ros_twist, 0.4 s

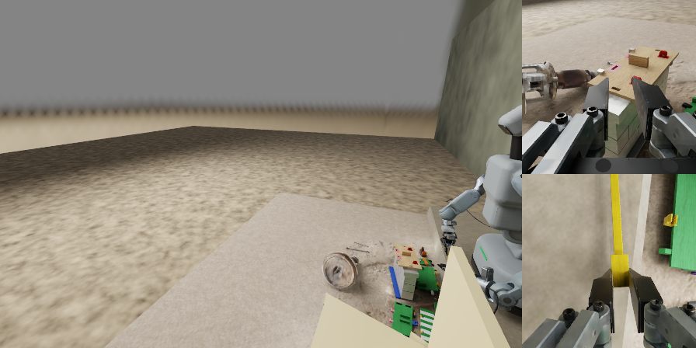R 154 -231 141, -10 49 -87, 98 19 0, 14. L 288 286 341, 69 -71 -16, -72 -69 -5, 20. Camera 602 1836 1219, 44 -86 -28, -89 -45 0

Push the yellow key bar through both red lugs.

right_twist: {linear: {x: 0.110, y: -0.030, z: 0.105}, angular: {x: -0.03, y: 0.01, z: -0.03}}
right_gripper: {position: 0.000}
left_twist: {linear: {x: 0.000, y: 0.000, z: 0.000}, angular: {x: 0.00, y: 0.00, z: 0.00}}
left_gripper: {position: 0.019}
